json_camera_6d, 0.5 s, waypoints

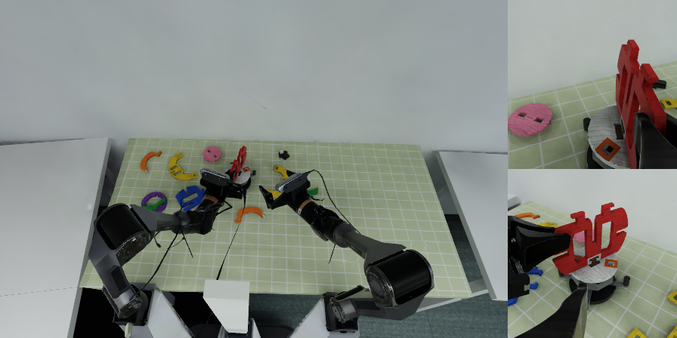R 70 40 901, -53 -47 71, 83 -45 32, 98. L -77 17 953, 35 -61 72, 93 32 -18, 8. Camera 944, 2 -55 -83
{"right": {"position": [0.070, 0.040, 0.901], "rotation": [-0.171, -0.754, -0.635, 0.832, -0.455, 0.317], "gripper": 0.098}, "left": {"position": [-0.077, 0.017, 0.953], "rotation": [0.120, -0.728, -0.675, 0.929, 0.322, -0.182], "gripper": 0.008}}

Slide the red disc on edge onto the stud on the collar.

{"right": {"position": [0.070, 0.040, 0.901], "rotation": [-0.166, -0.755, -0.634, 0.834, -0.450, 0.318], "gripper": 0.098}, "left": {"position": [-0.077, 0.017, 0.953], "rotation": [0.119, -0.729, -0.674, 0.931, 0.318, -0.180], "gripper": 0.023}}
